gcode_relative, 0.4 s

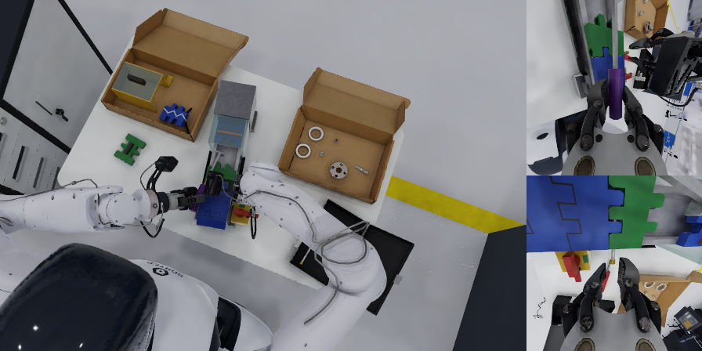R 421 -41 111, 12 28 -95, 96 19 18, 20. L 339 62 152, 50 -59 -63, 5 -71 70, 24. Camera 174 -186 1321, 24 9 -97, 36 -93 1

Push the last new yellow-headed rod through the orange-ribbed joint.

T1 G91 G1 X-18.3 Y-58.8 Z17.3 A4.3 B2.3 C-22.4 S20.3
T2 G91 G1 X0.0 Y0.0 Z0.0 A0.0 B0.0 C0.0 S7.0
